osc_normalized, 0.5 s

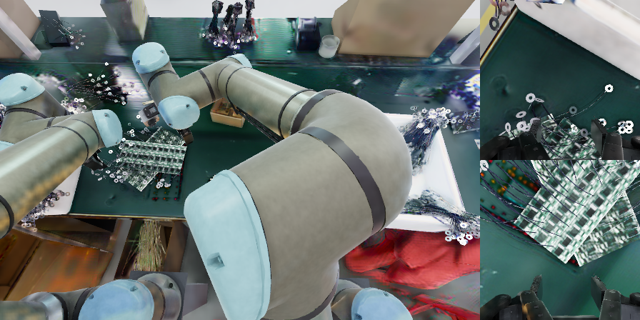R 489 214 79, 0 -1 -100, 84 55 0, 59. L 395 471 81, 0 0 -100, 84 55 0, 60. Camera 63 2 761, 44 3 -90, 3 -100 -2

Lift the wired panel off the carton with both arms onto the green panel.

[0.009, -0.019, 0.163, 0.000, 0.000, 0.000, -0.36, -0.007, 0.019, 0.162, 0.000, 0.000, 0.000, -0.36]
